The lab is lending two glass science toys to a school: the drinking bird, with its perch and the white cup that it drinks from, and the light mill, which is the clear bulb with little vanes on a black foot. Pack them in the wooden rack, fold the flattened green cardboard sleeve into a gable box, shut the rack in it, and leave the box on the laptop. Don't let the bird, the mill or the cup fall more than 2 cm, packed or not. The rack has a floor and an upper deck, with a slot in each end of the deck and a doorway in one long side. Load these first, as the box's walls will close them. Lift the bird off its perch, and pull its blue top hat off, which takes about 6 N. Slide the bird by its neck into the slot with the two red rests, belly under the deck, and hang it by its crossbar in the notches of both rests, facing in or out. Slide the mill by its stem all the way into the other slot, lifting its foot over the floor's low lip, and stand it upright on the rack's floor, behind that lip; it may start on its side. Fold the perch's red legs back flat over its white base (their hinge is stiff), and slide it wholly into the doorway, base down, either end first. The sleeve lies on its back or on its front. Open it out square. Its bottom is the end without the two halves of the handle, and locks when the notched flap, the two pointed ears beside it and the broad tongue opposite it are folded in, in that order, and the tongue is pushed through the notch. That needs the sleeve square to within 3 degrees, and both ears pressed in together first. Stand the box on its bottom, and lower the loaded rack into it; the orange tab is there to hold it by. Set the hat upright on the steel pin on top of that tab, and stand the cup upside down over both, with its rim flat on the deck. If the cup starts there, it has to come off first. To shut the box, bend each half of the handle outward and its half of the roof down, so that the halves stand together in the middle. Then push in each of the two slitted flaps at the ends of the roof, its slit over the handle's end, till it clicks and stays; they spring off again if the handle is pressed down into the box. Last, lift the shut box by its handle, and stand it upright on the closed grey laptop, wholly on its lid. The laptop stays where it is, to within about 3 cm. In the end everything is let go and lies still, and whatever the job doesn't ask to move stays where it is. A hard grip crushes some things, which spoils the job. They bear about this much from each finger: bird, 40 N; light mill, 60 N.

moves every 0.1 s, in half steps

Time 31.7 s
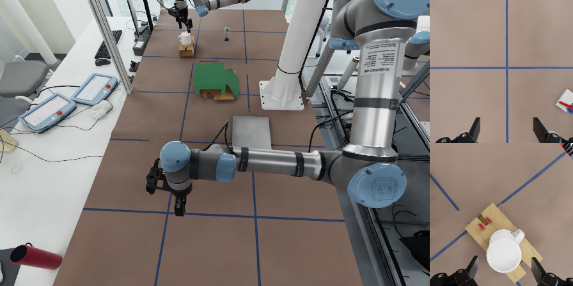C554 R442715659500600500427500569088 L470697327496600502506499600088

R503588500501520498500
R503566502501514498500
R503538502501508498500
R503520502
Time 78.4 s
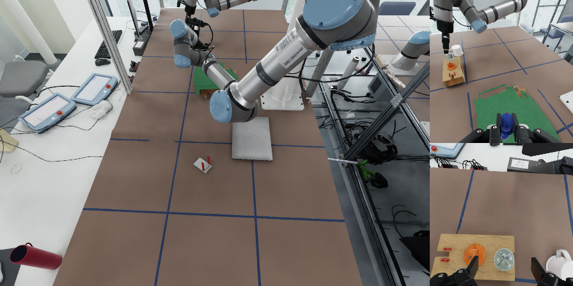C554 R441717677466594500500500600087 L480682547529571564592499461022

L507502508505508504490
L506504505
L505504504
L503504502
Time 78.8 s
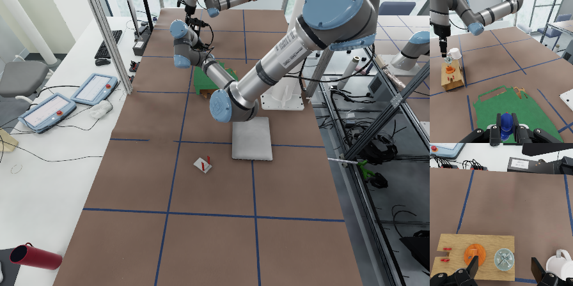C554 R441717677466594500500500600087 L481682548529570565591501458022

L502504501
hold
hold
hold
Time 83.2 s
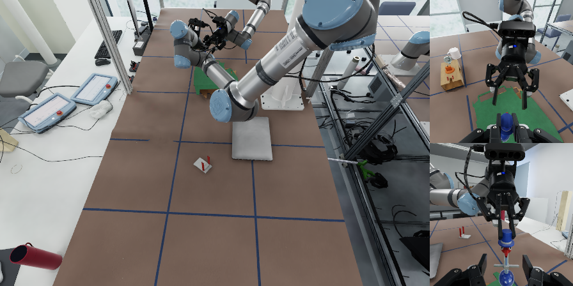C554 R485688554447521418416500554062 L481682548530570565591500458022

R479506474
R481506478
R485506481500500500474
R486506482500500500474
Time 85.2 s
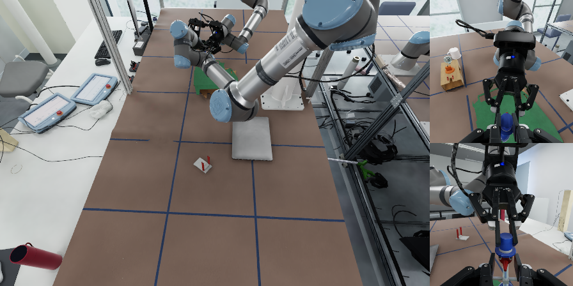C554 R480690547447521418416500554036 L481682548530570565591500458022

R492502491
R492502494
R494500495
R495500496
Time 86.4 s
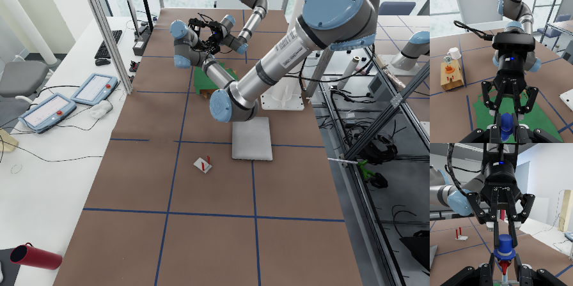C554 R479691546447521418416500554036 L481682548530570565591500458022

R502500501500500500464
hold
R502500501500500500473
R502500501500500500476
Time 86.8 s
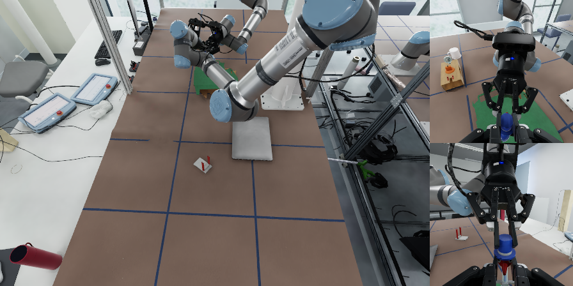C554 R479691546447521418416500554024 L481682548530570565591500458022

R500500500500500500476
R500500500500500500476
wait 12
L500492500
L500484500
L500478500
L500470500
L500442500
L500420500
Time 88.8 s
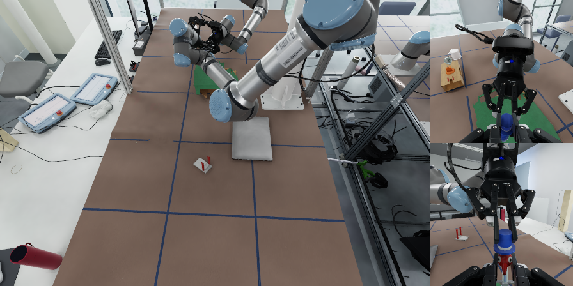C554 R479691546447521418416500554024 L481679548530570564591500458022

L499394502500484500490
L499378502500468500490
L499400502500468500490
L498430499500474500490
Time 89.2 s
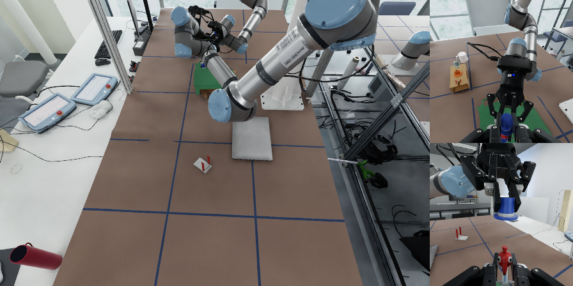C554 R479691546447521418416500554024 L481667548524570567594500466022

L498460499500484500490
L498478499500492500490
L498490499
L498494499
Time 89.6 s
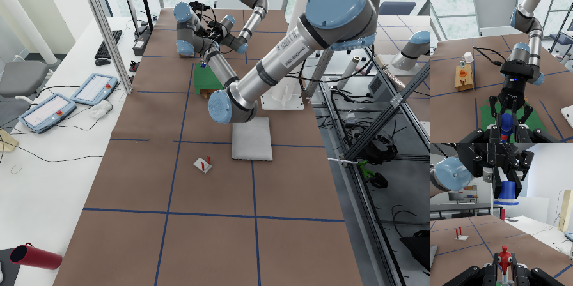C554 R479691546447521418416500554024 L481663548521570568596500471022

hold
hold
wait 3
L495512496500496500490
L482540481496488499490
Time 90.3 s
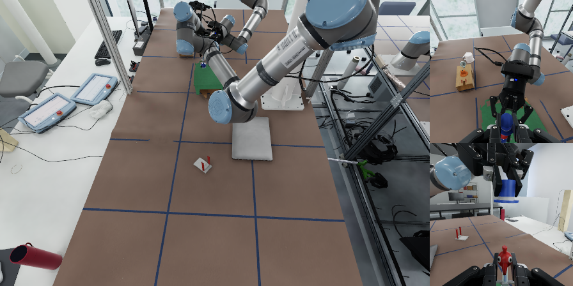C554 R479691546447521418416500554024 L481663548520571568596500472022

L463582459494474498490
L442634428491456496490
L425684393488440493490
L413726353486424492490
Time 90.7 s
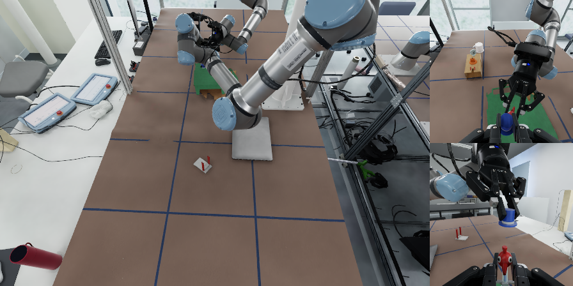C554 R479691546447521418416500554024 L474676540510573568599498487022

L430686374488436493490
L428706340488426493490
L430718304488418496490
L446676336492434497490
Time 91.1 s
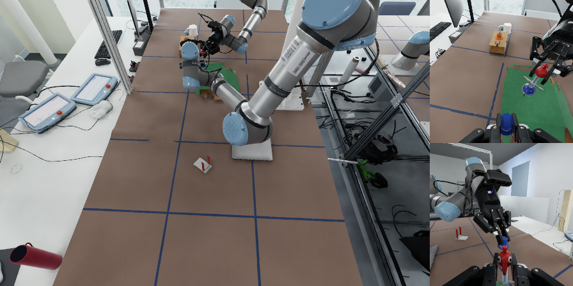C554 R479691546447521418416500554024 L465701522491576564598495519022

L446692293493422500490
L464638342496442499490
L466654296496430502490
L472660253498420503490
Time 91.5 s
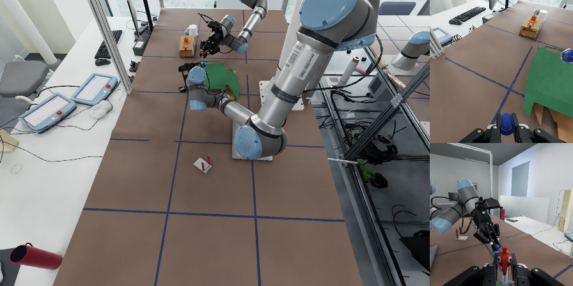C554 R479691546447521418416500554024 L459721499474578557589496546022

L480628291498434503490
L486626254501426506490
L494588317501448506490
L501586284503440510490
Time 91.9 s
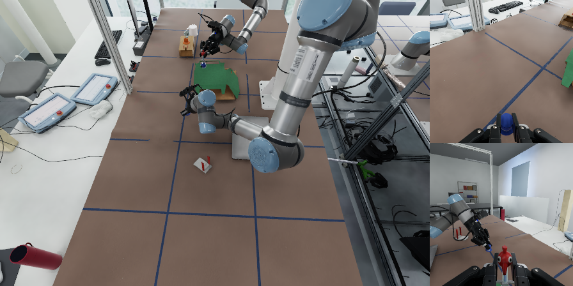C554 R479691546447521418416500554024 L456736472457577547572498569022

L506578261504436511490
L506558306503448510490
L512550293504448511490
L514536302506452512490
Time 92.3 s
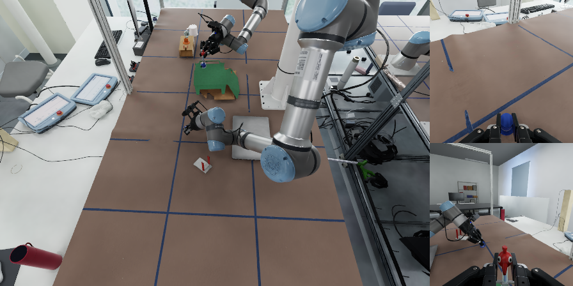C554 R479691546447521418416500554024 L457743447444575536554500584022

L518526318506456512490
L517518352504464511490
L513512400504476508490
L510506440502486504490
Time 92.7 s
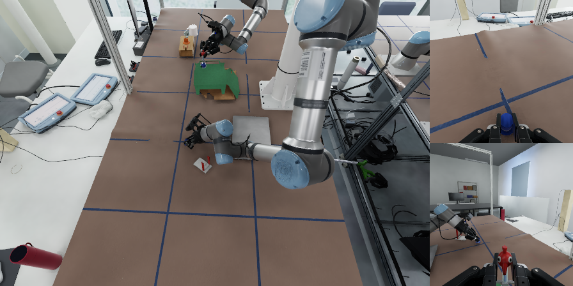C554 R479691546447521418416500554024 L458746428436571528540500592022

L506504469502494504490
L504504485
L504504495
L503504500
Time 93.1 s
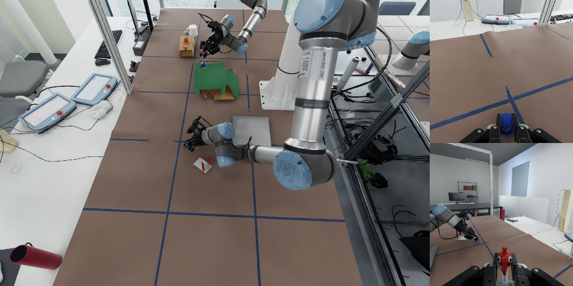C554 R479691546447521418416500554024 L459746425434570527539500592022

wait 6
L499500502
L500502500
L500504500
L498506499
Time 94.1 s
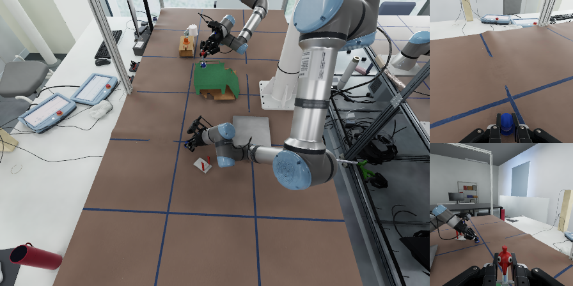C554 R479691546447521418416500554024 L459747425434570527539500592022

L498508499
L500508500
L500508500
L500508500
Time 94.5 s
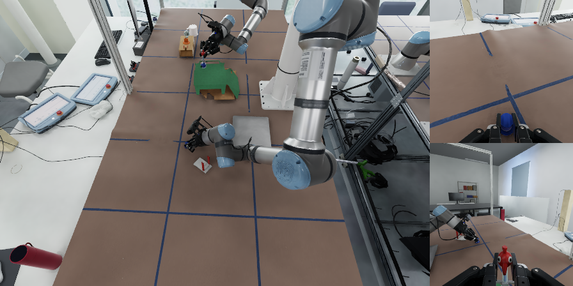C554 R479691546447521418416500554024 L459748425434570527539500592022

L500506500
L500508500
L500508500
L500506500
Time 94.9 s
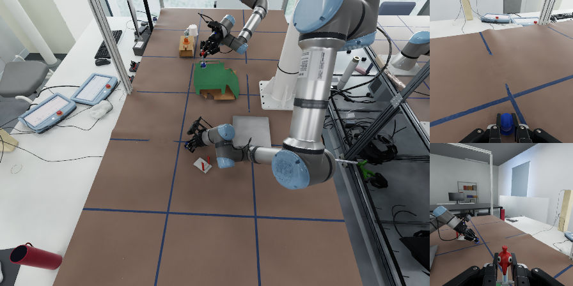C554 R479691546447521418416500554024 L459749425434570527539500592022

L500506500
L500506500
L500508500
L500508500
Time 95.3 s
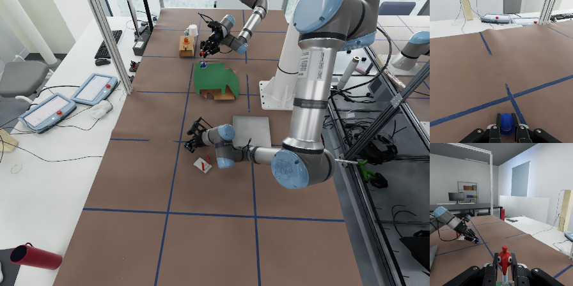C554 R479691546447521418416500554024 L459749426434570527539500592022

L500500500
hold
L501498498
L501496498
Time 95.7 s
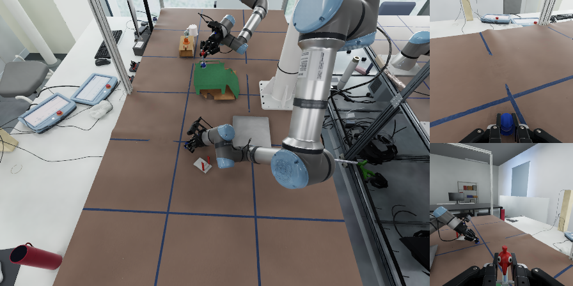C554 R479691546447521418416500554024 L458749426434570527539500592022

L501494498
L500492497
L500492497
L498494496
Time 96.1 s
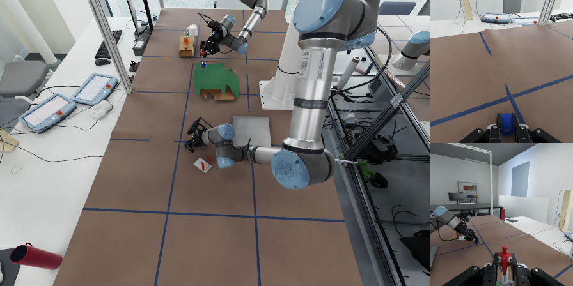C554 R479691546447521418416500554024 L459749426434570527539500592022

L498496496
L498496496
L500496497500500500525
L498498499500500500525
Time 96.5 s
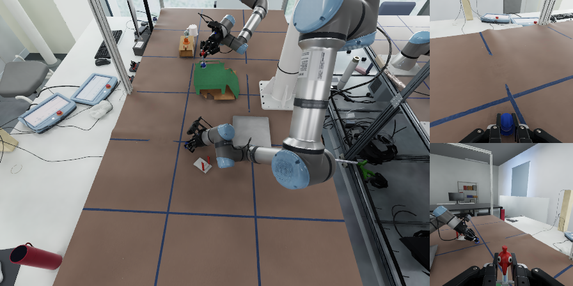C554 R479691546447521418416500554024 L459748426434570527539500592022

L498498499500500500525
L500498500500500500525
L500454500500500500540
L500410500500500500540
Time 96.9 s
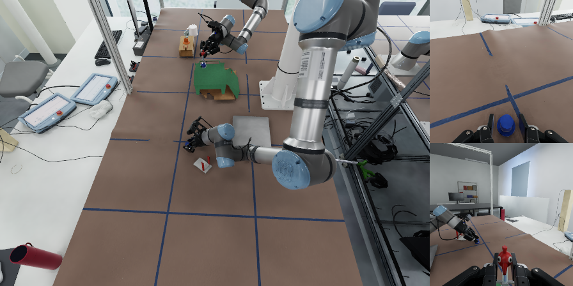C554 R479691546447521418416500554024 L459747425434570527539500592046

L524380475504514505540
L546364449507530510540
L545394451507528510532
L537426461506524509516
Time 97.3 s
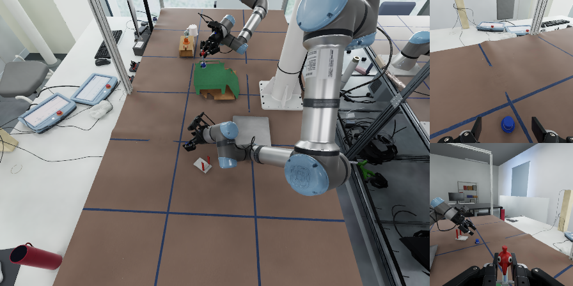C554 R479691546447521418416500554024 L461734422435568533545500590084

L523458477504514505500
L513478490502508504500
L506490495
L503496500
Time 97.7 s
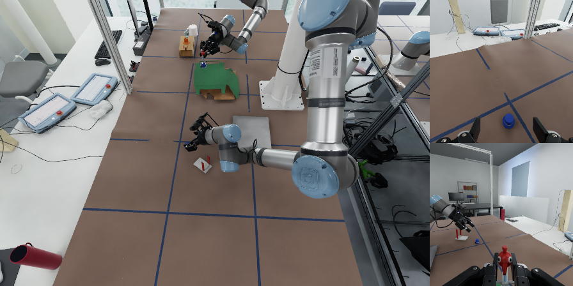C554 R479691546447521418416500554024 L464729419435566538550500587088

hold
hold
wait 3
L511504486500502500500
L540504450500508500500
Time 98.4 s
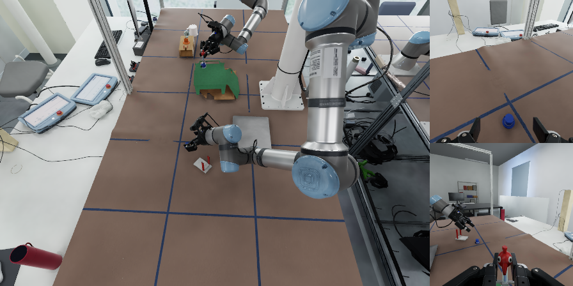C554 R479691546447521418416500554024 L464728419435566538551500586088

L581500400503514502500
L622492352504522505500
L654478321505526506500
L662466317504528508500
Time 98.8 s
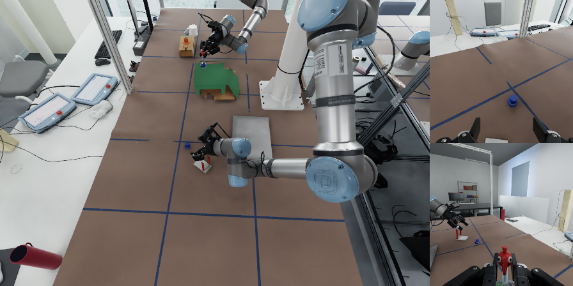C554 R479691546447521418416500554024 L474728407437564543556499583088

L640464345504524508500
L601470391504516505500
L564480433502510504500
L535488464
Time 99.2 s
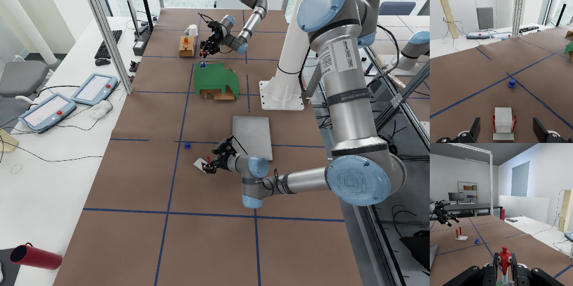C554 R479691546447521418416500554024 L490724389439562550563500578088

L516494482
L507496490
L504498495
hold
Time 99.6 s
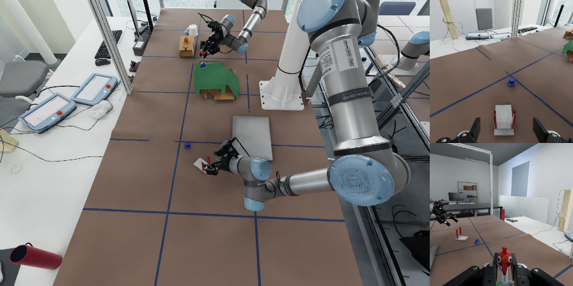C554 R479691546447521418416500554024 L491724387439561550564500577088

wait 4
R497500500
R490504497501504496490
R478508493503508492490
R463512489505512486490
R447516487510518480490
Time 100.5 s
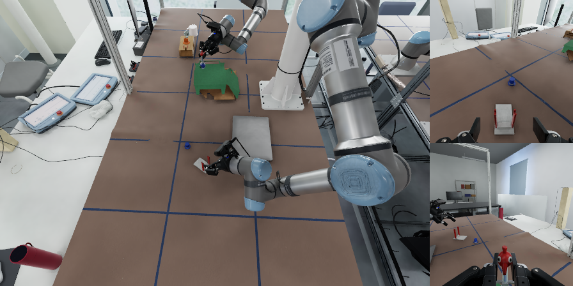C554 R477692545446524419417502556024 L492724387439562550564500577088

R432520486512522474490
R421522488513528470490
R410524489514534465490
R404526495516540462490
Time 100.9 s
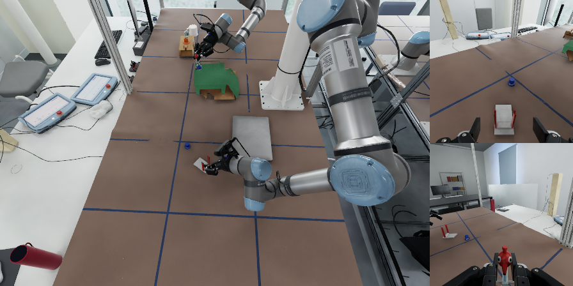C554 R469694544442533426423507563024 L491724387439561550564500577088

R396524501516546459490
R393522512517552458490
R390518522517556458490
R393512535517562458490
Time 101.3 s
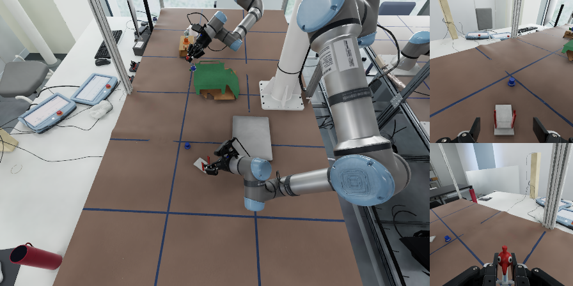C554 R455698544435550443441514580024 L491724387439561550564500577088

R398506545516564459490
R404500557517568461490
R412492566515570464490
R420486575515572466490
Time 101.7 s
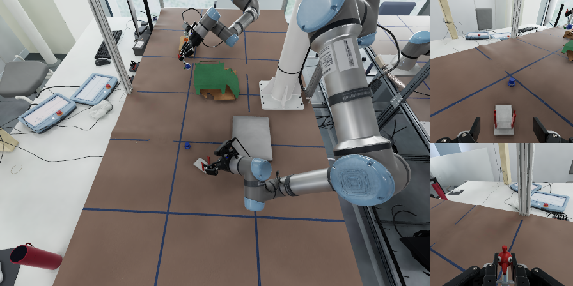C554 R443698551432565466468516593024 L491724387439561550564500577088

R431478581514572468490
R442472586513572472490
R453466588513570477490
R465462589513566480490
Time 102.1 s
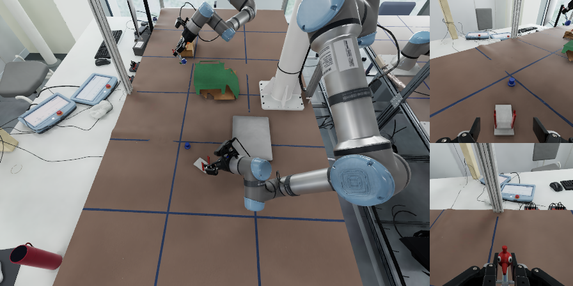C554 R435696560434575490499512599024 L491724387439561550564500577088

R475460586511562483490
R482458579511556486490
R488460572508550489490
R493464562509544492490
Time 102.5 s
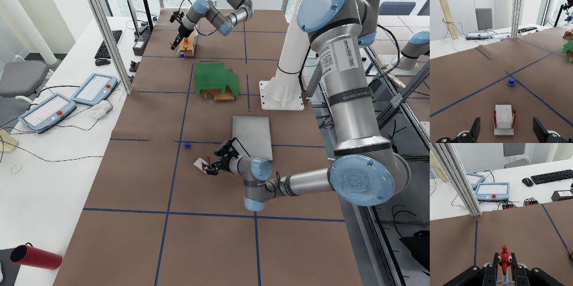C554 R433691570439579509523507597024 L491724387439561550564500577088

R497468550506534495490
R499476537505526496490
R499484524502516497490
R500490513501510498490
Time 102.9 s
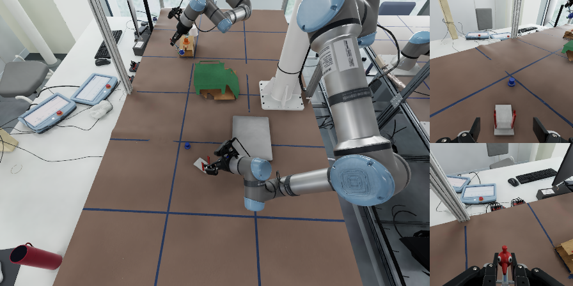C554 R433688575442580518535504594024 L491724387439561550564500577088

R500494507
R500496503
hold
hold
